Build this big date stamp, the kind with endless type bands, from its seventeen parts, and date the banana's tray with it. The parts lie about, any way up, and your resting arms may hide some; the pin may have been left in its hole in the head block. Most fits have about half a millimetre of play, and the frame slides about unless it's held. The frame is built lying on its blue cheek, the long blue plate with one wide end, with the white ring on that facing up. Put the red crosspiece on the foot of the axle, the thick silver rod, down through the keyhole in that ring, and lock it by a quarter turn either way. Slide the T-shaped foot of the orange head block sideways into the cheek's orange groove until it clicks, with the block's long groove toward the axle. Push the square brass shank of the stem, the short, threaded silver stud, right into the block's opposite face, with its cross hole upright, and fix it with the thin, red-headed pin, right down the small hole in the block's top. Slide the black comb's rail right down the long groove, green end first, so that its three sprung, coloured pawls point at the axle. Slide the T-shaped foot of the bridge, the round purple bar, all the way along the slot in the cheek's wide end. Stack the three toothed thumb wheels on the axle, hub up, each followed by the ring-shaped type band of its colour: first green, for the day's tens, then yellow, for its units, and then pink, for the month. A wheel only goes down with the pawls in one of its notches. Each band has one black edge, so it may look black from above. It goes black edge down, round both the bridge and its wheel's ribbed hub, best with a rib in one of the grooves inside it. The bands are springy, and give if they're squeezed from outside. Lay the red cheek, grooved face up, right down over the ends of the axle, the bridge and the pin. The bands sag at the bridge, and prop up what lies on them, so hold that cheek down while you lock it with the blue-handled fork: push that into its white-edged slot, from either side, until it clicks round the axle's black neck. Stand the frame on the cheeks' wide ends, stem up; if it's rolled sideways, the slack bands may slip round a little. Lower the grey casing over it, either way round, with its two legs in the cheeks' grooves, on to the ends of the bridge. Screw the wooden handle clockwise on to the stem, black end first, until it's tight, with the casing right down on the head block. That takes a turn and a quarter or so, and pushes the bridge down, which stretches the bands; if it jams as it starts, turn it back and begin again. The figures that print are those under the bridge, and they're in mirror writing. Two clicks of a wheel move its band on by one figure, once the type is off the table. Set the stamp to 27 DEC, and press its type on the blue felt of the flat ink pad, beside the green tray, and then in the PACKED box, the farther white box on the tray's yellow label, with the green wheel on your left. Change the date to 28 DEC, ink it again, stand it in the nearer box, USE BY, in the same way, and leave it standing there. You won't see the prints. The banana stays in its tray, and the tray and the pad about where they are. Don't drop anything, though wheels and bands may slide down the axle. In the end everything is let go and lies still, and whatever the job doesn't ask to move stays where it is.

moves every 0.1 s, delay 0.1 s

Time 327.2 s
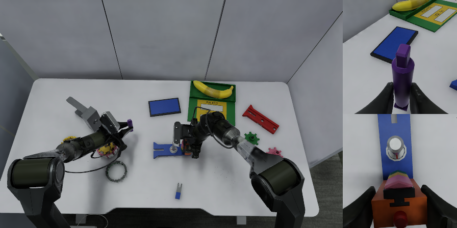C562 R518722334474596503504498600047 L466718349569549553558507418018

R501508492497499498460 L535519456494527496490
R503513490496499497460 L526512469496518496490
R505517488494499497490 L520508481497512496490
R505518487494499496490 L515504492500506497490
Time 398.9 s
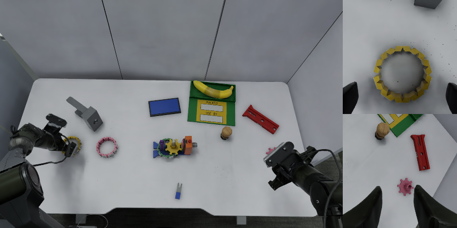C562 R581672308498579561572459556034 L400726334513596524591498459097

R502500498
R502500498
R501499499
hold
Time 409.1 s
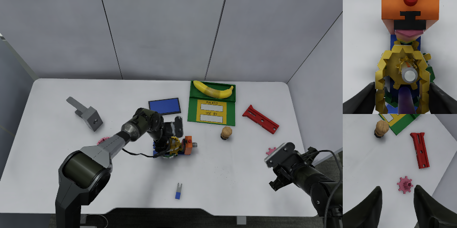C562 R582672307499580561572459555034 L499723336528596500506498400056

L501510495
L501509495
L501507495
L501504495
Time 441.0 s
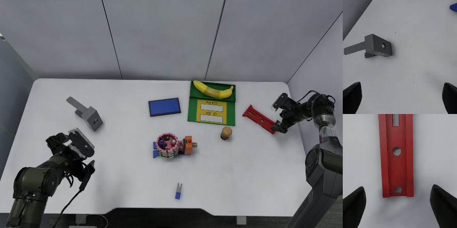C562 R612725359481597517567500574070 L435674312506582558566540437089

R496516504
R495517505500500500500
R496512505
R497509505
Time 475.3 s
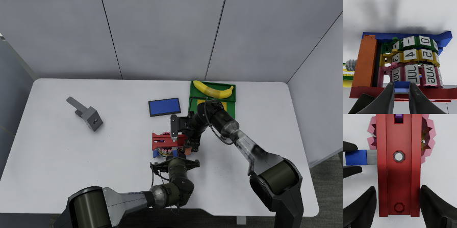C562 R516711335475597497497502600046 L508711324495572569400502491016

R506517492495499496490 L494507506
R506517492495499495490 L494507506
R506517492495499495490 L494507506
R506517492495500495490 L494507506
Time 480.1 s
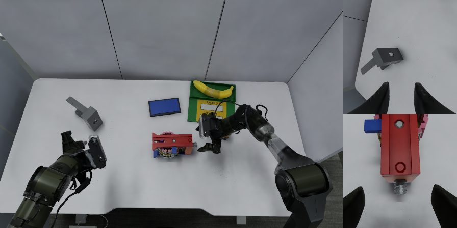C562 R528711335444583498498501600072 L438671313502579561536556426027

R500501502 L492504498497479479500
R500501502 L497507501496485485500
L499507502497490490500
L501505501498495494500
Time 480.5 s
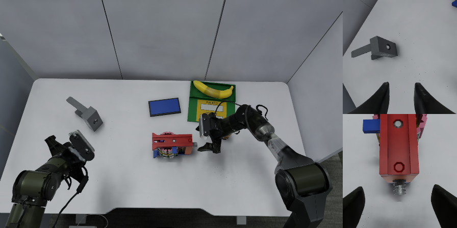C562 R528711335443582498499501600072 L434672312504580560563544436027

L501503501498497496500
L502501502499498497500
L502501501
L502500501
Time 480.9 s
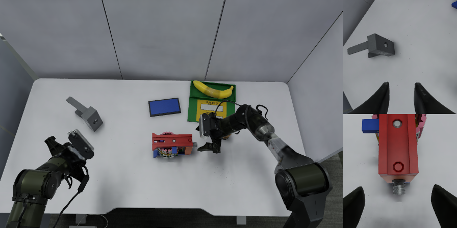C562 R528711335443582499499501600072 L434673312504581559565543437027

hold
hold
hold
hold
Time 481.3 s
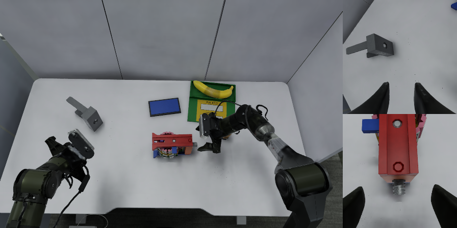C562 R528711335443582499499501600072 L434674312505581558566541437027

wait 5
R497504500
R494508499
R488517498
R484522497
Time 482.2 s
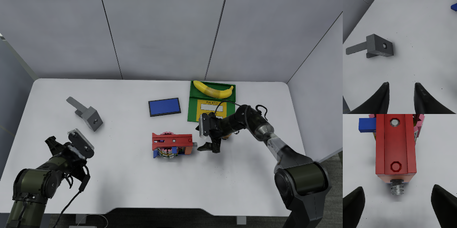C562 R528712336443582500500500600072 L434673312505581559566541437027

R484521495
R486519494
R488516495
R489514495
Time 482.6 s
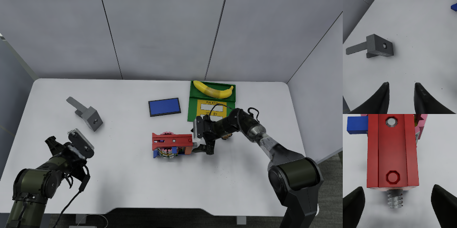C562 R523719336443582500500500600072 L434673312505581559566541437027

R491513495
R492511494
R494508494
R494508494
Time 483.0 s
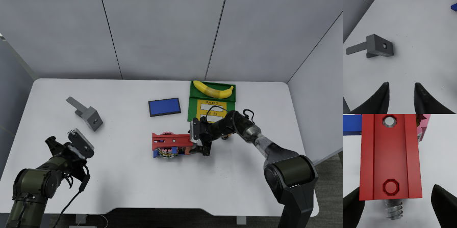C562 R521721337443582500500500600072 L434673312505581559566541437027

R494509494
R493509494
R494508494
R496506494
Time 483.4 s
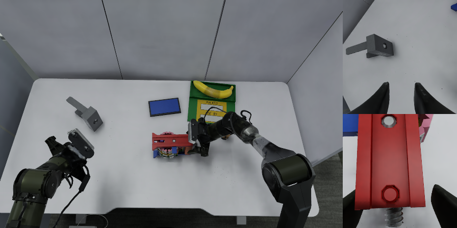C562 R520723336443582500500500600072 L434673312505581559566541437027

R497504494498499500460
R498503494498499500460
R498502494498499500460
R498502496499499500460
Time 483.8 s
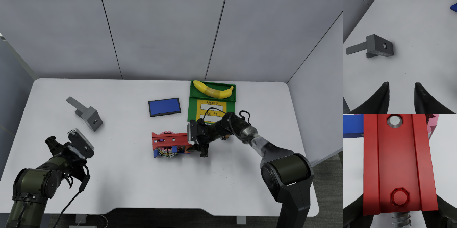C562 R519724336443582500500501600047 L434673312505581559566541437027

R498502496499499500460
R499502496499499500460
R499502496
R499502497
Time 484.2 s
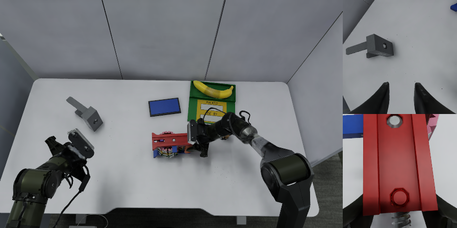C562 R519724336443582500500500600047 L434673312505581559566541437027

R499502497
R499501497
R499501497
R499501497
R499501497
R499501498
R499501498
R499501498
R500501498
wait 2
R500493501501500497490
R499485503502500495490
R500472503503501486490
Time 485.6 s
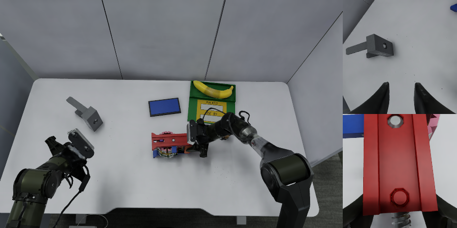C562 R519724336444583499500501600047 L434673312505581559566541437027

R502460503504501480490
R503448503506503475490
R505441504507506473490
R506445505508517476490
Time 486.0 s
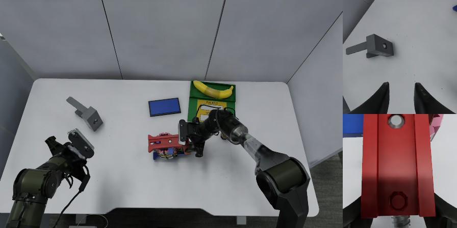C562 R518718333465594497498503600046 L434673312505581559566541437027

R506450506510526481490
R504461508513532491490
R501468510514534498490
R499475510513538505490
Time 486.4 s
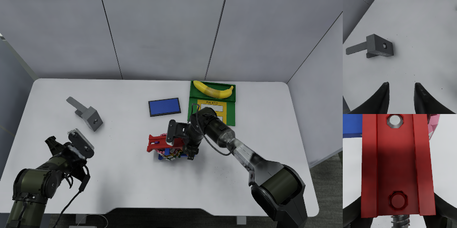C562 R518711328490600503520499598046 L434673312505581559566541437027

R496479511512542510490
R494481514510544513490
R493481514508545514490
R493480514505545514490
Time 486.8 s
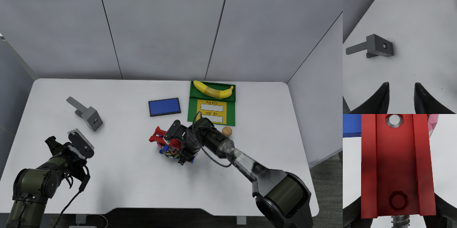C562 R519711324493599509560497580046 L434673312505581559566541437027

R494478513503545514490
R494475511502544513490
R494472510501544513490
R495471508499544513490
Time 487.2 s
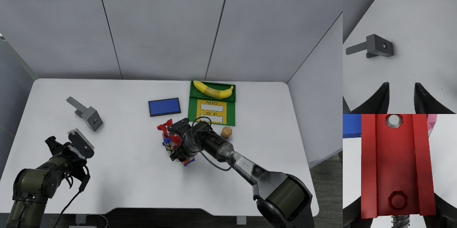C562 R517711323492599510590503544046 L434673312505581559566541437027

R495470506498545513490
R495469505498545513490
R495467505497545513490
R495466504496544514490
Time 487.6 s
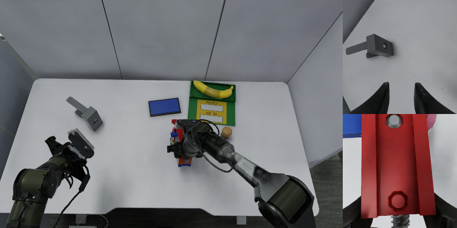C562 R517710320490599508599510498046 L434673312505581559566541437027

R494465504495543515490
R494464505493542516490
R493463505492541518490
R494463505489540518490
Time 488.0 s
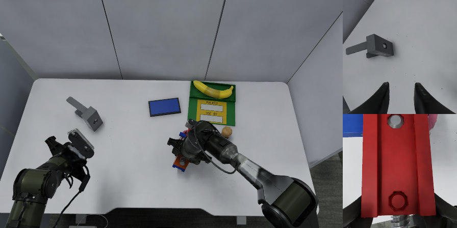C562 R515707316484599502587515453046 L434673312505581559566541437027

R494463505487539519490
R495465504484534518490
R495468504484530517490
R495471503480526519490
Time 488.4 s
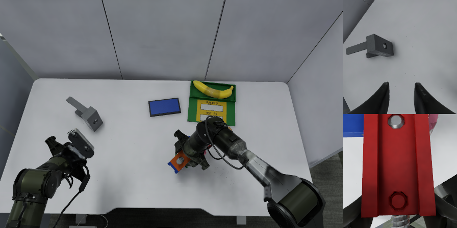C562 R514703313470595491559511420046 L434673312505581559566541437027

R494474502478525521490
R493477502479521526490
R492480503481519530490
R492482505487514531490
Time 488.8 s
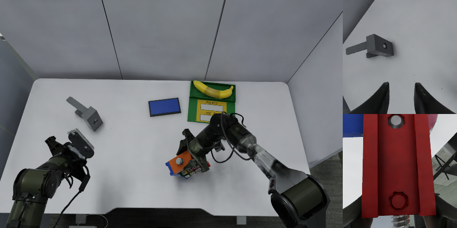C562 R513701309449583475536494407046 L434673312505581559566541437027

R492485505492511531490
R494486508497507524490
R495486510501505518490
R497484512503504511490
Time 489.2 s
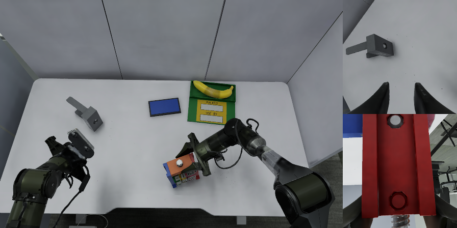C562 R510702307427562471529490405046 L434673312505581559566541437027

R499483512504503507490
R500482512504503505490
R500482513504503505490
R500482512503503505490
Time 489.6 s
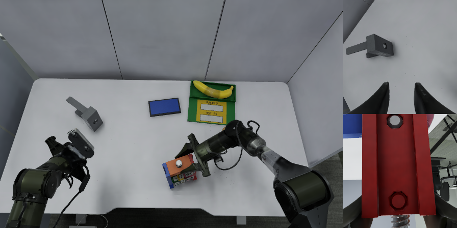C562 R510702306425559471529491405046 L434673312505581559566541437027

R500482512503503505490
R499484510503503504490
R498485507503501504490
R498488504503500503490
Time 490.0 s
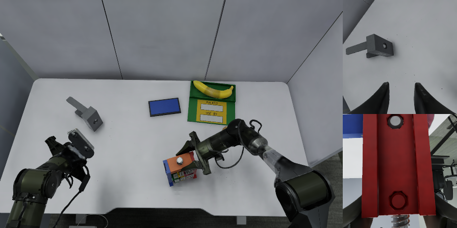C562 R510701309423558474527492404046 L434673312505581559566541437027

R499491502
R500495500
hold
hold
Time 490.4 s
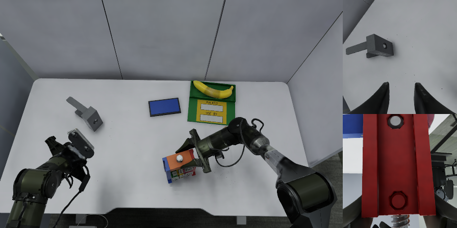C562 R510698310422557475527495404046 L434673312505581559566541437027

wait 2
R500503500
R500505500500500502490
R500508500
R500511500499500503490
R500513499
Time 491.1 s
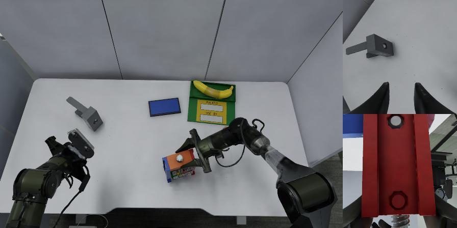C562 R510698310420556476528497404046 L434673312505581559566541437027

R500515499498500501490
R500516499
R501513499
R501512500
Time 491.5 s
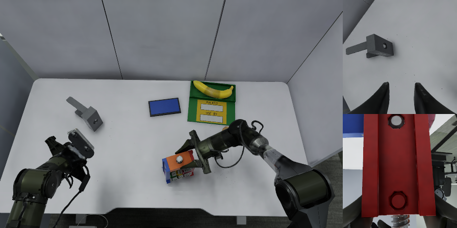C562 R510701310419554475528498404046 L434673312505581559566541437027

R501512500
R500511500
R501510499
R501508498
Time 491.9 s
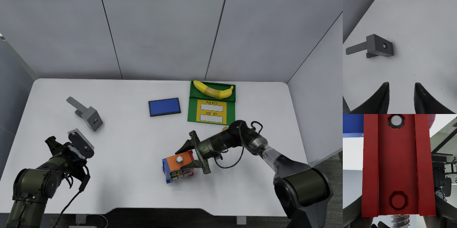C562 R510702310419554475528498404046 L434673312506581559566541437027

R501508498
R501507499
R501507499
R500506499
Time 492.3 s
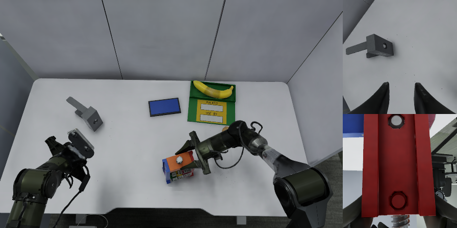C562 R510702310419554475528497404046 L434673312506581559566541437027

R500504499
R500503499
R500502500
R501503500
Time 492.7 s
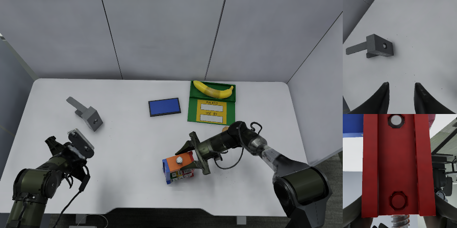C562 R510703310419553475527496404046 L434673312506581559566541437027

R501503500
R501503500
R501503500
R501503500500500499529
R501503500500500499529
R501503500500500499525
R502504500501500498506
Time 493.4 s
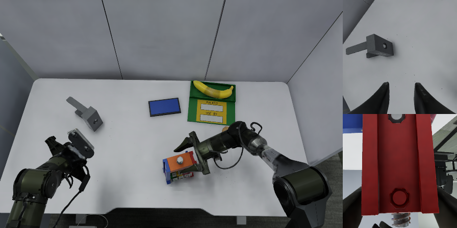C562 R509703310418552475527496404071 L434673312506581559566541437027

R502505500
R502505500
R502504500
R502504500
R501503500
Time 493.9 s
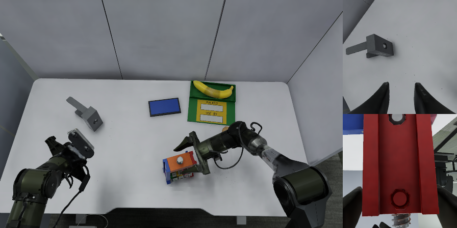C562 R509703310419553475527497404074 L434673312506581559566541437027

R503500500
R505498500
R513492503
R520486506501501499500
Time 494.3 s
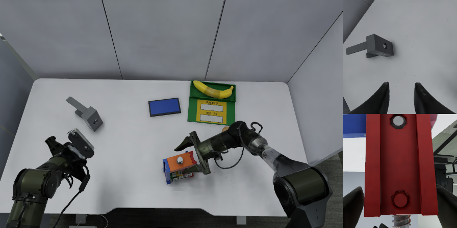C562 R511703310419554476527497404074 L434673312506581559566541437027

R528480508502504498500
R532476509504506497500
R527480508503505497500
R520486504502504498500
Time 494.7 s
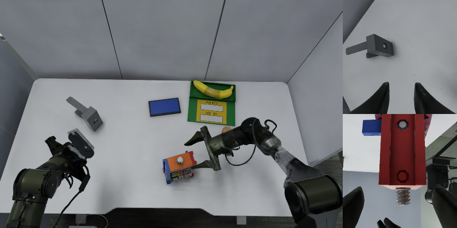C562 R519697314420557483522502403074 L434673312506581559566541437027

R510493500
R504496498
R501498497
R501499497
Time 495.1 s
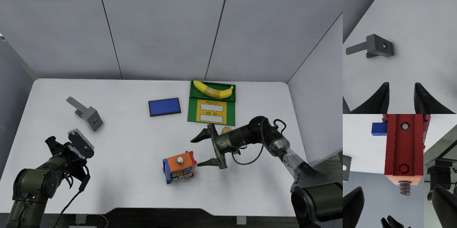C562 R523695315420559486520504402074 L434673312506581559566541437027

R501499498
R501499498
R500499498
R500499498
hold
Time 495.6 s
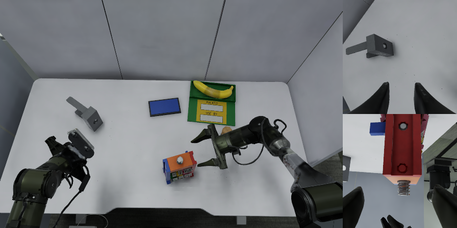C562 R523695314420559485520502402074 L434673312506581559566541437027

hold
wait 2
R505499500503499498500 L498503503498502503507
R510498499506498496500 L496505506497504506507
R525495497515496489500 L491513515492509515510
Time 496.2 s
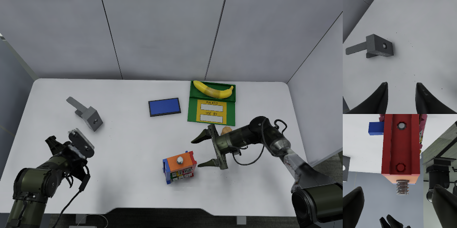C562 R524694314421559485520503402074 L434674313505581558565541436032

R538493495523495484500 L485520523489513523507
R551491496531494478500 L482526531486518531511
R559490498535494474500 L482529535484522534508
R564487500536494471500 L484530538483524536511
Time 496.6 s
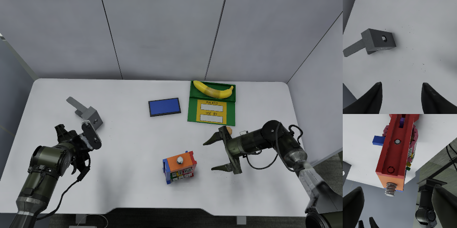C562 R536691311434575497528521406074 L431681321492588547545545423045

R567484501536495470500 L486529539484526536508
R568480502536495469500 L490527536485525533510
R569477502536496469500 L493525534486524531506
R566474502534497469500 L497526535486526531510
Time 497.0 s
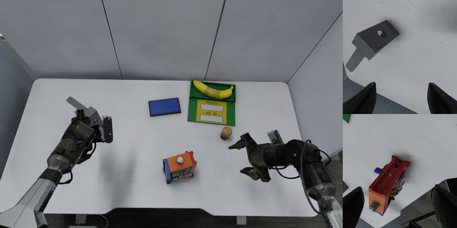C562 R557685308461589524545541421074 L428691334470588536506539408057

R562471500531498470500 L500528538486528532507
R552473500526499473500 L503529538486528531511
R544475500522499477500 L506528536487527530508
R530481501516499483500 L507523530489524526508
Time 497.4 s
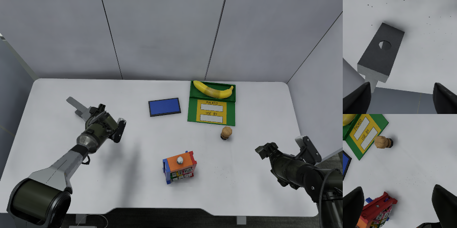C562 R576677306488586550560546435074 L430702347453581535469521408070

R520485502512499488500 L507519525491521522505
R510490504507499493500 L505511517493515516500
R505494505505499496500 L503506511495510512500
R502495506504499498500 L501500505498506507500
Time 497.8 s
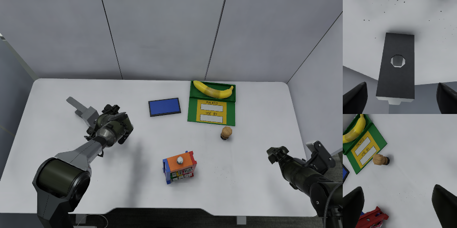C562 R583674305498582558566545439074 L433709355445574538448505415077

R501495506504499499500 L500498502499504505500
R500495506504499499500 L499497501499503504500
R500495506503498499500 L500497500499502503500
R500496505503499499500 L500497500499502503500
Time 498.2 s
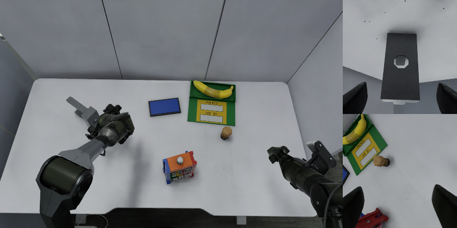C562 R583673305498581559566545440074 L433710356444573539445503416077

R500498503 L500497500499502503500
R499498502 L499497500
L499498500
hold
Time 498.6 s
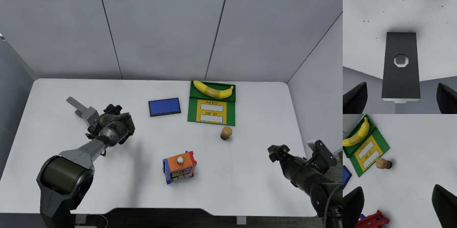C562 R583672306499579561567546441074 L433709356443572539444501417077

hold
hold
L497503501
L495506503
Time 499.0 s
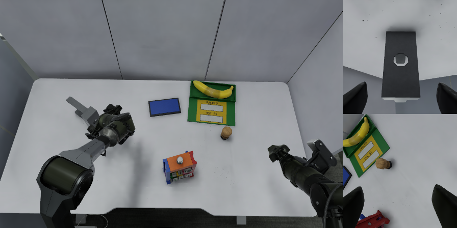C562 R583672306499579561567546441074 L433709356443572539444500417077

L489513507
L484520511
L481524513
L482523513
